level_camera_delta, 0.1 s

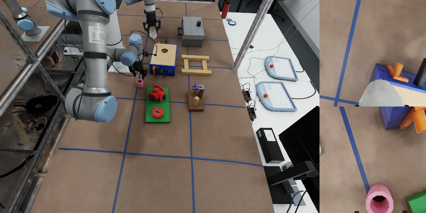R -140 887 892, 0 100 0, 93 0 -36, 63. L -47 793 1291, 10 98 -19, 98 -7 18, 63. Camera 986, 1 82 58, 100 -1 0

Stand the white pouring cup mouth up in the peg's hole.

R500500500500500500501 L507509458489499499460
